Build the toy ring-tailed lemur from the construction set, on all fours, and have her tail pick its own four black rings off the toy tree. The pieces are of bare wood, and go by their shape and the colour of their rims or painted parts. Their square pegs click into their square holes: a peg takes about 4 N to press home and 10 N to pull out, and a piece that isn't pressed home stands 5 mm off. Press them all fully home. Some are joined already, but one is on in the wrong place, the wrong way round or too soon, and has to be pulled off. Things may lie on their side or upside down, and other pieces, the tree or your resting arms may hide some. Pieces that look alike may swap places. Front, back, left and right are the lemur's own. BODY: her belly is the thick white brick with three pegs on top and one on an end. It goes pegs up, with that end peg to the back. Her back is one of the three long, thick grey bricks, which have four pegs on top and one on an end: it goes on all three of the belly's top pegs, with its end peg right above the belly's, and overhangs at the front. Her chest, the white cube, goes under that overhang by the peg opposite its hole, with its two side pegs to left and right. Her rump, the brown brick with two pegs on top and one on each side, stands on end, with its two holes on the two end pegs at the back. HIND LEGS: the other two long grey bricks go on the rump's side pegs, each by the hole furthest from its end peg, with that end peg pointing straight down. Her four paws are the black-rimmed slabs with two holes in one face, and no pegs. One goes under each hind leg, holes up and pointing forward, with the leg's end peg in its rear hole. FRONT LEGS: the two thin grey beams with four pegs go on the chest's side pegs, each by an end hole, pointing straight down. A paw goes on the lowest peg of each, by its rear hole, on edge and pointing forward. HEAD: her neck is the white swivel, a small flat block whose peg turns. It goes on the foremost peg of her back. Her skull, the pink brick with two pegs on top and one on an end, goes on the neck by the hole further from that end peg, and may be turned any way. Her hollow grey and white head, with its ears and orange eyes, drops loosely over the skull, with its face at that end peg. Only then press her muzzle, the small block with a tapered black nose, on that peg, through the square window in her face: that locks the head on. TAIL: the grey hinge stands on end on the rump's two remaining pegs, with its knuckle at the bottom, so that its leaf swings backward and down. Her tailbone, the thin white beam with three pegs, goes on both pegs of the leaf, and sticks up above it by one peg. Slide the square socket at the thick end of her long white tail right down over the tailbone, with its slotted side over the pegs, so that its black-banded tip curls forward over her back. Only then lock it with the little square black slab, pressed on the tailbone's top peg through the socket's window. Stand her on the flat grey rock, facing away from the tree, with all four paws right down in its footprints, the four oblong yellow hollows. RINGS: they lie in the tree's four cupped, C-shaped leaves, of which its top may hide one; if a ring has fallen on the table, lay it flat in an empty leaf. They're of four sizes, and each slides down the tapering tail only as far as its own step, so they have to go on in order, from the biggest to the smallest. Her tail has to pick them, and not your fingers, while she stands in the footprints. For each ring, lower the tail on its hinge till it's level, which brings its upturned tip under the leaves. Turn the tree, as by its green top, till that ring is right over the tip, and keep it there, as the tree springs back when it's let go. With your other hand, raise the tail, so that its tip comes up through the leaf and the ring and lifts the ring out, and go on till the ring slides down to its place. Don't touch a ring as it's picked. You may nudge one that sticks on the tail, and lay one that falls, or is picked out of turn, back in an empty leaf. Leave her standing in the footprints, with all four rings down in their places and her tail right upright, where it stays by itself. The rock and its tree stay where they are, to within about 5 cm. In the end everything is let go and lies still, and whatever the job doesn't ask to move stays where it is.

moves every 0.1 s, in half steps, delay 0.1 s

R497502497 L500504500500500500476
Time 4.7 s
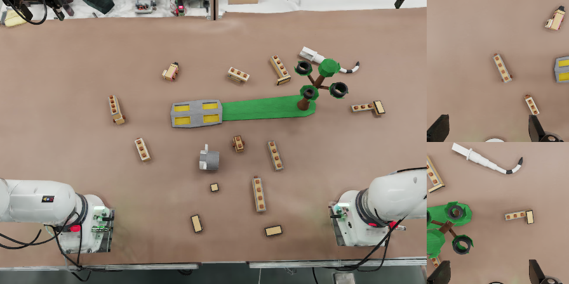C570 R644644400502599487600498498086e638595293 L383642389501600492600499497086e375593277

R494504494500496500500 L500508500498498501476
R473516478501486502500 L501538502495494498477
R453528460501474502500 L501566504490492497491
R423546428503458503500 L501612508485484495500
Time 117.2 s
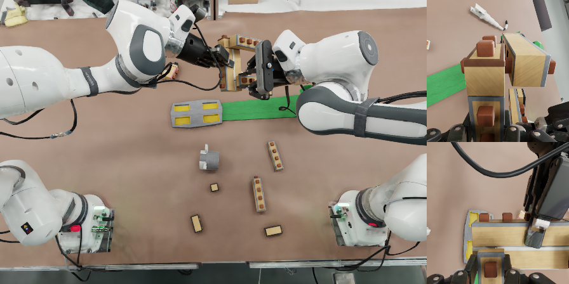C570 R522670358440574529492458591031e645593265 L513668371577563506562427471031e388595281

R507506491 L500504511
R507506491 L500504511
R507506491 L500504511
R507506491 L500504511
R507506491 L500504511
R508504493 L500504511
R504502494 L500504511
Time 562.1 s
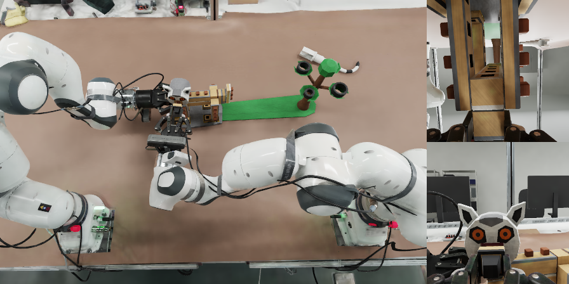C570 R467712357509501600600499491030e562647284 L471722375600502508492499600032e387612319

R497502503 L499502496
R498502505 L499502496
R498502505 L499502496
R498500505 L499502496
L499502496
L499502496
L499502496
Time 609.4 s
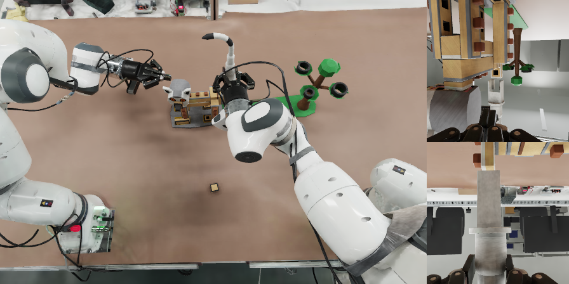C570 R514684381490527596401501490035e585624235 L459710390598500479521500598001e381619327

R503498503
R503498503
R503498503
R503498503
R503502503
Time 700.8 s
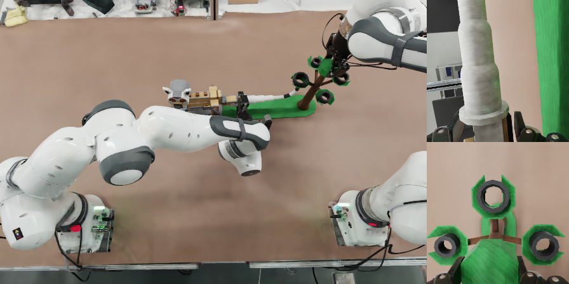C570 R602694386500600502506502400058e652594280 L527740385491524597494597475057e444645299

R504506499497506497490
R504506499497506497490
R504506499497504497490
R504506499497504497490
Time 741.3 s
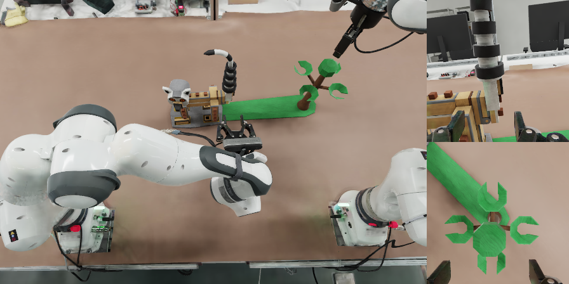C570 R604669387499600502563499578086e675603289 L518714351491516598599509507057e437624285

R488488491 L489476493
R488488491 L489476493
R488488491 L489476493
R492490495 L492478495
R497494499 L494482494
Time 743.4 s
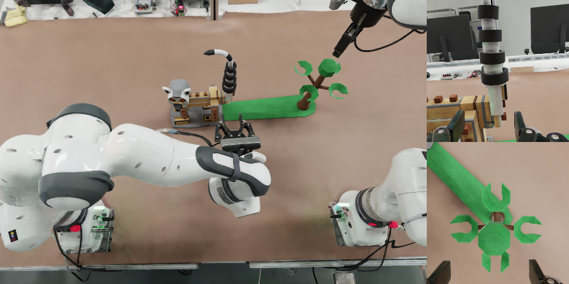C570 R602667386498600500563501578086e673602288 L517711350491515598599507508057e435622284

hold
hold
hold
hold
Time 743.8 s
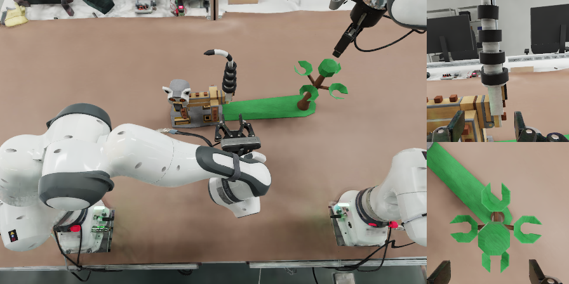C570 R602667386498600500563501578086e673601288 L517711350491515598599507508057e435622284

hold
hold
hold
hold
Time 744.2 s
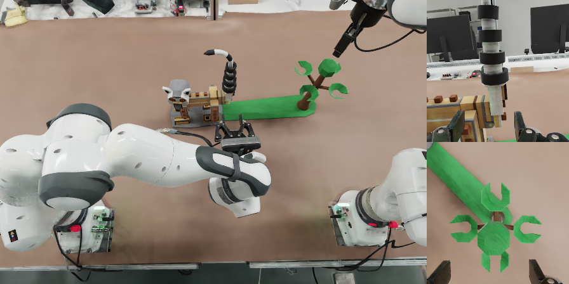C570 R602667386498600500563501577086e673601288 L517711350491515598599507508057e435622284

done
